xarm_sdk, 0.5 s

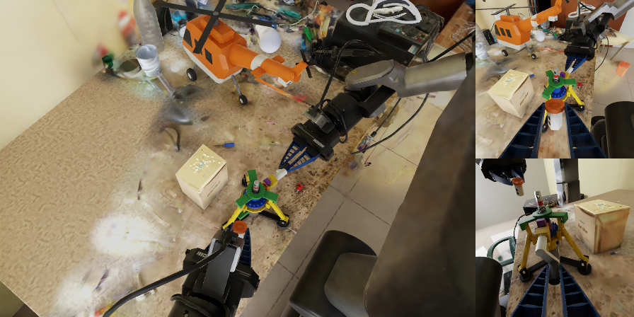R 244 -121 93, 24 93 -26, 94 -29 -16, 14. L 234 101 200, 24 -90 -37, -97 -26 0, 26. Camera 156 215 733, 27 -40 -88, -82 -57 0
right.set_servo_cartesian([244.5, -121.1, 93.0, -148.5, -72.4, 42.6])
right.set_gripper_position(115)
left.set_servo_cartesian([234.0, 100.7, 200.0, -179.9, -68.0, -75.0])
left.set_gripper_position(219)

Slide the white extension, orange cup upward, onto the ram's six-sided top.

right.set_servo_cartesian([249.0, -122.6, 96.3, -149.1, -72.4, 43.0])
right.set_gripper_position(0)
left.set_servo_cartesian([233.9, 100.7, 199.9, -180.0, -67.9, -74.9])
left.set_gripper_position(0)
